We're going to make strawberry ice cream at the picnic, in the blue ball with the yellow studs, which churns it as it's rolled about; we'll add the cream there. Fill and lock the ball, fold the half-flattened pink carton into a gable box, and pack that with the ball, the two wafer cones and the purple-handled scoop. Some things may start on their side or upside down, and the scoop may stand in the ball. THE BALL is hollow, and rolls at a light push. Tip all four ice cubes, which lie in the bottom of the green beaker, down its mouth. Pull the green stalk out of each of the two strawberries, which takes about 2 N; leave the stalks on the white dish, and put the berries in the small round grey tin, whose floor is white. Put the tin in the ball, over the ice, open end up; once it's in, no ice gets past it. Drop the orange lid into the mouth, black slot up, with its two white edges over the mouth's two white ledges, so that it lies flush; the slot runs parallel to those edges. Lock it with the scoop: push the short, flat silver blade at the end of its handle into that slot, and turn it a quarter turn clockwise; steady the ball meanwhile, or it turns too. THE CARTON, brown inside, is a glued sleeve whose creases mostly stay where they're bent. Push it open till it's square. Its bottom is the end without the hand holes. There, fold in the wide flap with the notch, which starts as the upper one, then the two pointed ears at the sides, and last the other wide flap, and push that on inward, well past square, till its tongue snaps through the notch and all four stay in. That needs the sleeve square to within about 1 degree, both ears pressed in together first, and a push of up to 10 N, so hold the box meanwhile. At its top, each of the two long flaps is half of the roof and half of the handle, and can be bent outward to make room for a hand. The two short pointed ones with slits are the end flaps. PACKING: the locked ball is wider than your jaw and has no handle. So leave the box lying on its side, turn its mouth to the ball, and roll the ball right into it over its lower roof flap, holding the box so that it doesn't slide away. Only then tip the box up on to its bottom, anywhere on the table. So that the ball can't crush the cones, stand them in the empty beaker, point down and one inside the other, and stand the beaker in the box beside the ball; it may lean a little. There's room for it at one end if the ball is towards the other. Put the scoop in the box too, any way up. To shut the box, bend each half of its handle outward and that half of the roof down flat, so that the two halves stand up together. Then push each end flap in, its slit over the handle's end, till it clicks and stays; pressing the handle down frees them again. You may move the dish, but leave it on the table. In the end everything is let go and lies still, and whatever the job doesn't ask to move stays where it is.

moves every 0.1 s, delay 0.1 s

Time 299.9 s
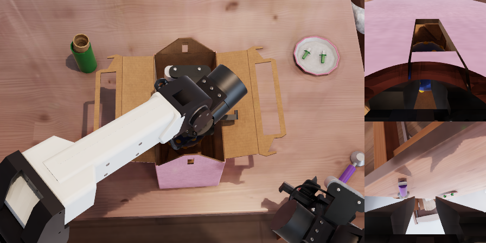C567 R570711301534559573416483552034 L502694328495593537400497495017

R520509492505515481500 L496505517497501503500
R519509492505514481500 L495505517497501503500
R515501496506509487500 L494507518498501503500
R511493500506503493500 L493509517498501504500
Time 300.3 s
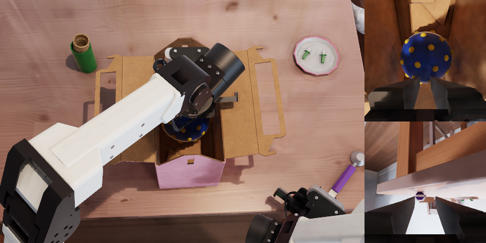C567 R574718297557551564425501566034 L503693336497593537400498495017

R507490503506500496500 L493510517497501504500
R506491503505499496500 L495511516497501504500
R506491503504499495500 L495511516497501504500
R507491503504499495500 L494512516497501504500
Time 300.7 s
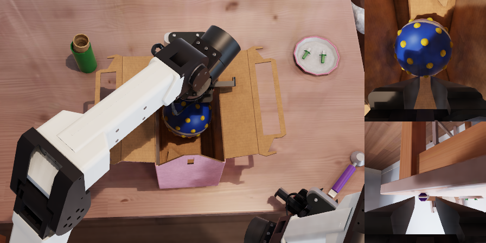C567 R575718297559549564426500567034 L502694344496593537400498495017

R507491503504499495500 L495509508497501503500
R507491503504499495500 L497506501498501502500
R506491503504499495500 L499496498
R506491504504499495500 L499487499500501502500
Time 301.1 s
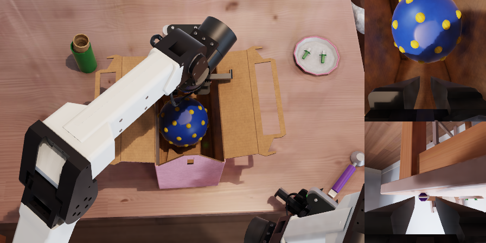C567 R575718297559549564426501567034 L501696348495593536400496495017

R507491503504499495500 L499479497
R507491503504499495500 L498476495500500502500
R507491503504499496500 L496472491
R507491503504499496500 L495470487499500503500
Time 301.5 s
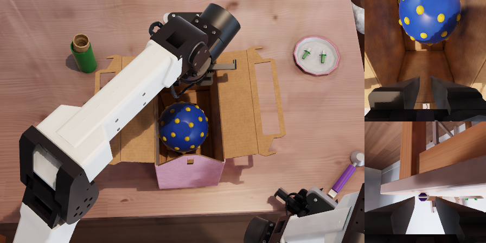C567 R575718297559549564426501568034 L502687349497592538400498496017

R506491503504499495500 L495470486498500504500
R506491504504499495500 L484476493498498502506
R507491503504499495500 L472485501497495501506
R507491503504499495500 L464496510497493499513
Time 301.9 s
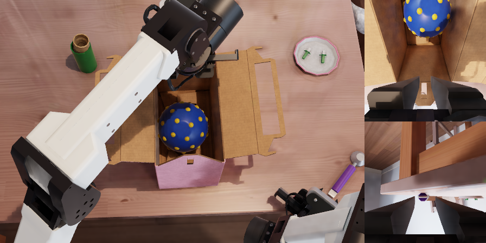C567 R575718297559549564426501568034 L500674346497592538400499495020

R506491503504499496500 L463501514498493498510
R506491503504499496500 L468505515499494497506
R506491503504499495500 L469505516499495497512
R506491503504499495500 L468504516499495496511
